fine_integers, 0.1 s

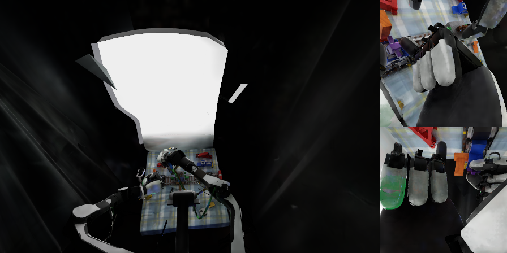R 518 96 98, -51 21 -84, -74 -60 30, 90, tips 48 137 67, 57 19 76, 27 85 -6, 44 78 -15, 57 75 -29. L 490 196 80, 60 7 -80, 0 -100 -9, 22, tips 38 -96 71, 42 -52 77, 19 -77 4, 34 -75 -9, 48 -74 -22. Camera -47 -45 1183, 64 0 -77, -3 -100 -3
51801,9586,9771,26152,-13834,-8792,9022,4778,13687,6684,5716,1949,7596,2732,8487,-597,4414,7829,-1507,5726,7542,-2907,49021,19570,7965,-28996,436,-9598,2180,3809,-9622,7120,4163,-5178,7672,1929,-7658,375,3432,-7543,-865,4806,-7430,-2232

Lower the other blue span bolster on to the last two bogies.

52315,7386,11411,26149,-14583,-8665,8775,4796,13619,6691,5734,2026,7594,2728,8485,-600,4414,7829,-1507,5724,7542,-2908,49014,19566,8803,-28992,419,-9617,2781,3814,-9557,7102,4162,-5218,7656,1929,-7658,375,3431,-7543,-867,4806,-7430,-2232
